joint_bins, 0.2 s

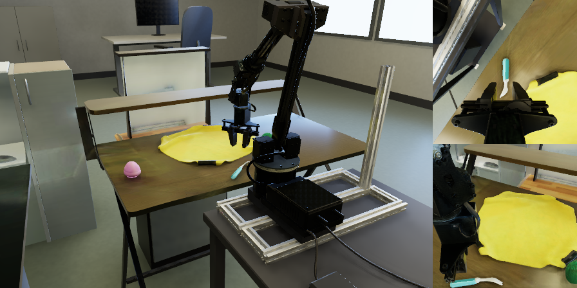R joints -6 -14 54 1 49 47, 178 -22 96, -1 1 -100, 81 59 0, 27. Camera -509 419 430, 81 -44 -39, -48 -88 0

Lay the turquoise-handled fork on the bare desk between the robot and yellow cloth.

done
